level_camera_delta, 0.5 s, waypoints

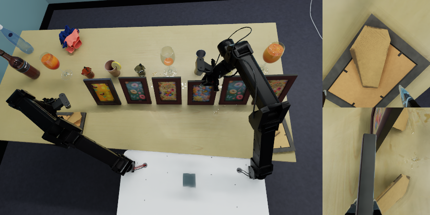R 87 772 384, -66 74 -14, 5 23 97, 13. L -634 833 279, 6 100 6, 57 2 -82, 77. Camera 943, -12 93 33, 99 13 0

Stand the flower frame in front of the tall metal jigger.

R500500499498500499539 L500526501499500498499
